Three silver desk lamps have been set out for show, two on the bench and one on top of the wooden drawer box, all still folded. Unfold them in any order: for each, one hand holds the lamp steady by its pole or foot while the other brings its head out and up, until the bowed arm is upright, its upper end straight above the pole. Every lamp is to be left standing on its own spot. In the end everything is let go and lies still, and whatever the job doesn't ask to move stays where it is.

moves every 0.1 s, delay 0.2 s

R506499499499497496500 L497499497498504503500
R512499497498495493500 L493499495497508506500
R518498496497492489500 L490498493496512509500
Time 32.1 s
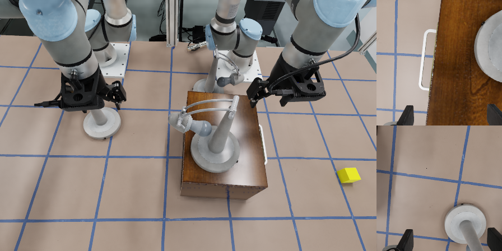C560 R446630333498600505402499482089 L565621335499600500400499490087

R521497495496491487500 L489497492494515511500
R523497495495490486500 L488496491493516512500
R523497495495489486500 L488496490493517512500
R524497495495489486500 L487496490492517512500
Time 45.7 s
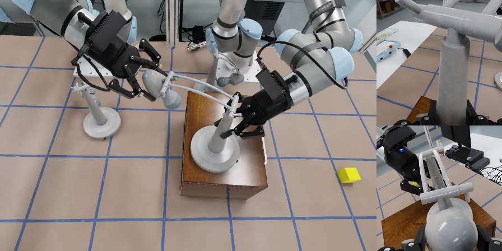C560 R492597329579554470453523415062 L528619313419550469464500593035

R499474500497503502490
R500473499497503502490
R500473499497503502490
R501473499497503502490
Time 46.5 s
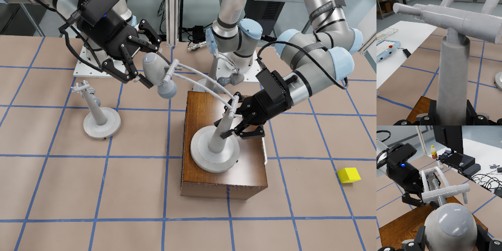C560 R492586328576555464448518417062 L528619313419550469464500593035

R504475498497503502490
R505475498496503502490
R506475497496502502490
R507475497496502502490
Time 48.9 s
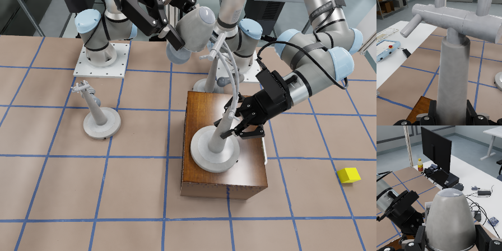C560 R508556322568554450442498419062 L528619313419550469464500593035

R518485492496500502490
R518486493496500502490
R517488493496499502490
R515489493497499502490
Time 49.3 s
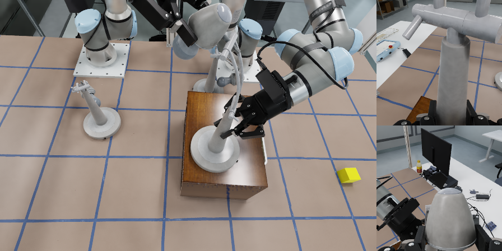C560 R513553321567554449442495418062 L528619313419550469464500593035

R514491494497499501490
R513492494497499501490
R511492495497500501490
R509493496
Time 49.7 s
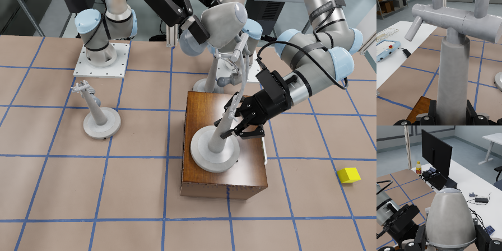C560 R517551319567553448443492418062 L528619313419550469464500593035

R509494496
R508495496498500501490
R507495496
R507495497
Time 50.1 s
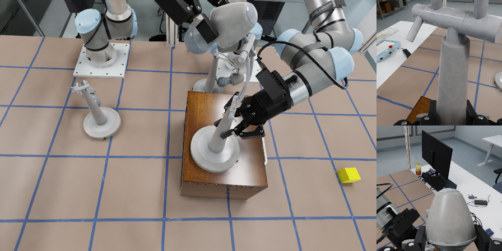C560 R519549318567553448443490418062 L528619313419550469464500593035

R506496497
R505496497498500501490
R505496497
R504497497
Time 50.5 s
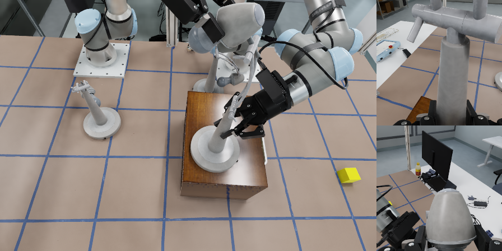C560 R521549318566553447444489418062 L528619313419550469464500593035

R504497498
R503497498
R503497498
R503497498499499500490
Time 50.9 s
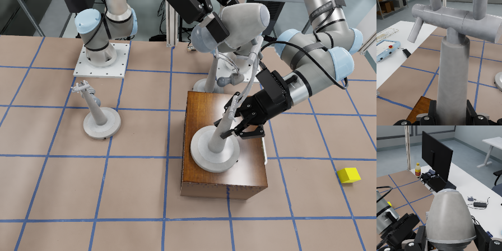C560 R522548317566553447444488418062 L528619313419550469464500593035

R503497498
R503497498
R503497498
R503497498499500501490
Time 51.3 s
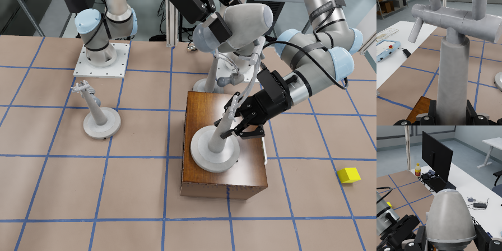C560 R523548317566553447444488418062 L528619313419550469464500593035

R503497498
R503497498
R502497499
R501497499
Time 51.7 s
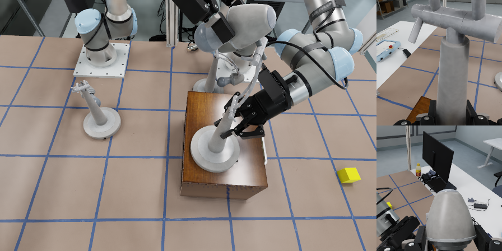C560 R524548316566553447445487418062 L528619313419550469464500593035

R500498499
R500498499
R499498499
R499498500
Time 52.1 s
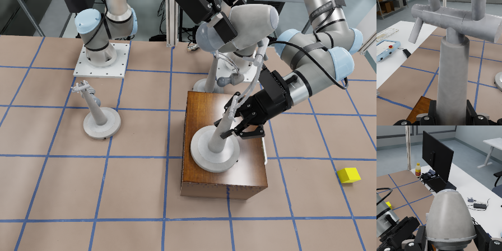C560 R525548316566553447445487418061 L528619313419550469464500593035

R499498500
R499498500
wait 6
R500498500499499499522 L500500499500500500522
R500498500499499499522 L500500499500500500522
R500498500499499499522 L500500499500500500522
R500499501499500500522 L500501499500500500522
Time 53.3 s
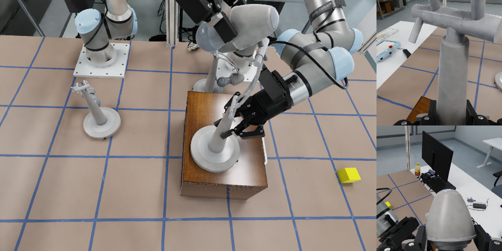C560 R525547316566553447445487418061 L528619313419550469464500593035

R500500501500500500522 L500501499500500500522
R501506500501500501507 L500500500500500500510
R501507500
R501507500
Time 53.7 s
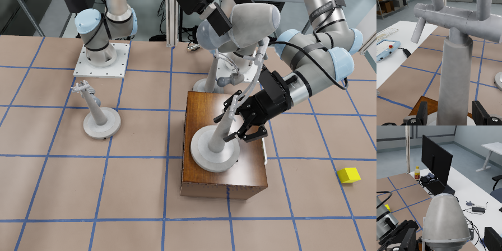C560 R524545316567551446445486418083 L528619312419550469464500593057

R501505500
R501504500
R501502499
hold
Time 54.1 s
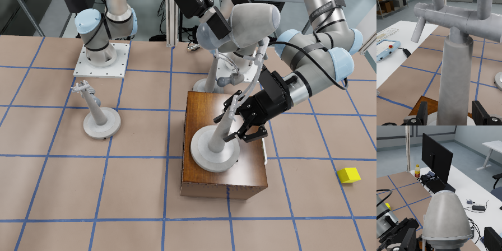C560 R524547316566552447445486418083 L528619312419550469464500593057

hold
R495500502502502500506 L504500502501499499530
R489501506503503500506 L509502504503498498530
R484502509505505501506 L514503506504497497530
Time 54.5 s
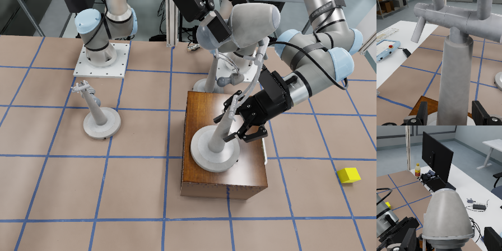C560 R525548316566553447445486418083 L528619312419550469464500593057

R480503511506506501506 L517504508505497496530
R479503510506506501500 L518505508505497496524
R479504511506506501500 L518506509506497495510
R478505511506506501500 L519506510506497495500
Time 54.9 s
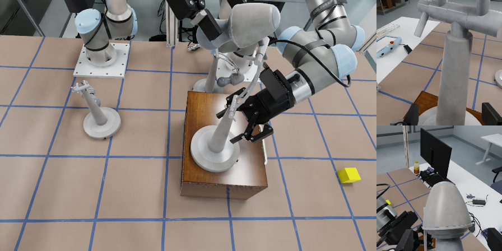C560 R521549318564556447442489419089 L531620314421553468462498592088

R478506511507507502500 L519507511506497495500
R478507511507507502500 L520506511506497495500
R480506510506506502500 L518506510505497495500
R481508511506506502500 L518507511505498495500
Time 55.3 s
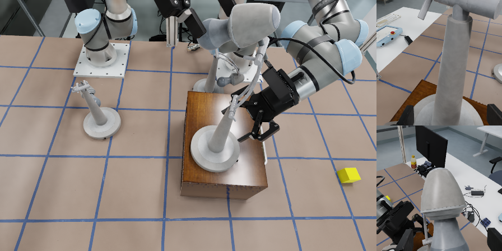C560 R517551321560559447438493422089 L536621316424558469459495591087

R483510512506505502500 L517508512505498495500
R483511513506504502500 L518509513506498495500
R484512513506504502500 L518509514506498495500
R484513514506504502500 L519510515507498495500
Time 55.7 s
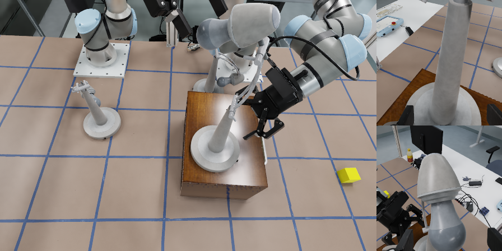C560 R513553323557563447435496424089 L540623319428562470457493590087

R487510511505503501500 L515508513505498496500
R489512512505502502500 L515509513505499496500
R491513512504500502500 L515509514505499496500
R493515514504499503500 L516510515506499495500
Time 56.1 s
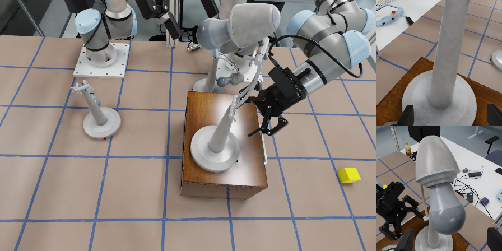C560 R509556326554567449433498426089 L544625322430566472456491589087

R493516515504498503500 L516510516506499495500
R494517515504498504500 L517511517507499495500
R495514513503498503500 L514509514506499496500
R497514513502496503500 L514509514506499496500
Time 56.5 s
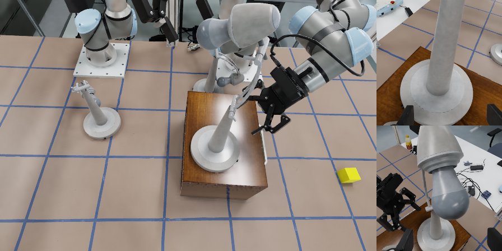C560 R508561329553570452434499425089 L548627325433570475454489588087

R498515513502495503500 L513509514505499496500
R500516515501493504500 L514509515505499496500
R501517516501492504500 L515509516506499495500
R501516515501493504500 L514509516506499496500
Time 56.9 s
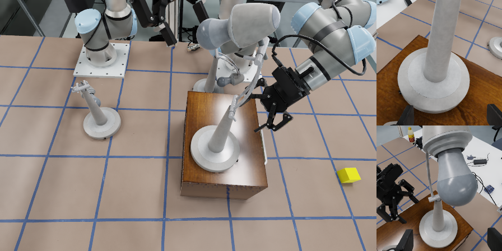C560 R507565332552573456436499423089 L551629328436574477453486587087

R502516516501492504500 L514509516506500496500
R503516516501491504500 L514509515506500496500
R504517516500490504500 L514509516506500496500
R504517516500490504500 L514509515505500496500
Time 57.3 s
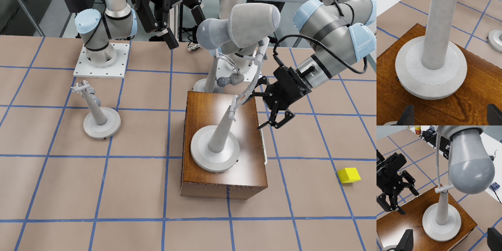C560 R508569336552575460441498419089 L554631332439577481452484586087

R505517516500489504500 L514508515505499496500
R505517516500489504500 L514508515505499496500
R506517517500488503500 L514509516506499496500
R505516516499489503500 L513509515506500496500
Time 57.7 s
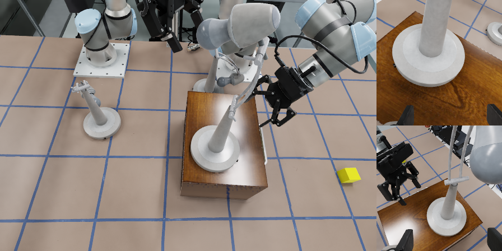C560 R509574339553577464448496414089 L558633335442580484451482585087

R505516516499489503500 L513509516506500497500
R505516516499489503500 L513509516506500497500
R506517516499489503500 L513508516505500497500
R506516515499489502500 L513508515505500497500
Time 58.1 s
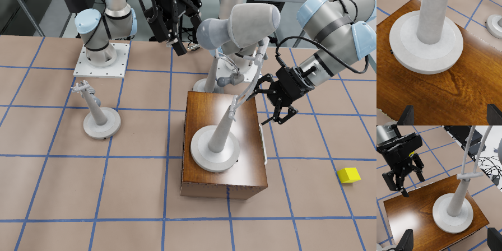C560 R510578343554578469457494410089 L561635339444582487450479584087

R506516516500489502500 L513508516505500497500
R506516516500489502500 L513508516506500496500
R506516516500489502500 L513509516506500496500
R506516516499489502500 L512509516506500496500
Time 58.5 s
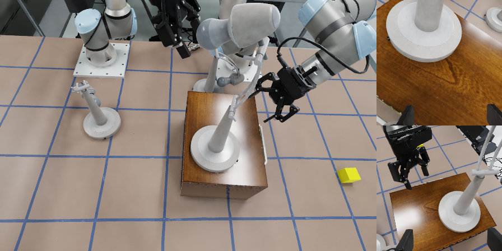C560 R512582346555580474465493406089 L564637342446584491450477583087

R506517516499489502500 L512509516506500497500
R506517516500488501500 L512509516506500497500
R506517516500488501500 L512509516506500497500
R506517517500488501500 L512509517506500497500
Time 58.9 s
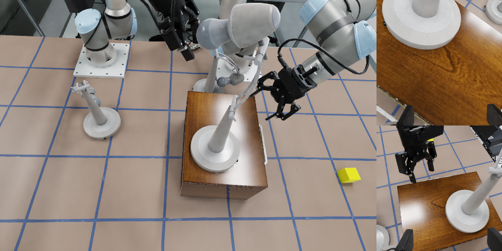C560 R513587350555581479474492404089 L567639346449586495449475582087

R504513513500491501500 L510507513504500498500
R504513513500491501500 L510507514504500498500
R505513513500491500500 L510507514504500498500
R505515514500491500500 L510507515505500498500
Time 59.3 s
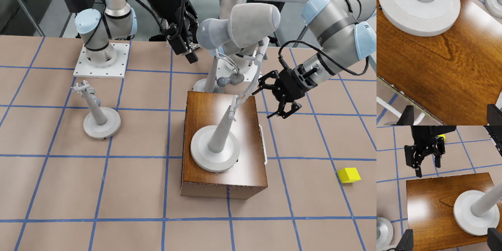C560 R514591353556581484483492402089 L569641349451587498448472581087

R506516515500490500500 L511508516505501498500
R505514513500492500500 L509507514505501498500
R505514514501492500500 L509508514505501498500
R505514514501491500500 L509508515505501498500
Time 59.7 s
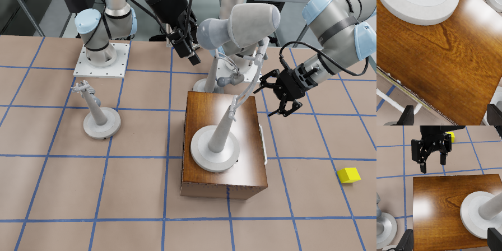C560 R516595356557581489491492401089 L572642353452588502448470580087

R506516515501491500500 L509509516505502498500
R506517515501490499500 L509509516505502498500
R506516514501491499500 L508508515505502498500
R506516514501491499500 L508509516505502499500
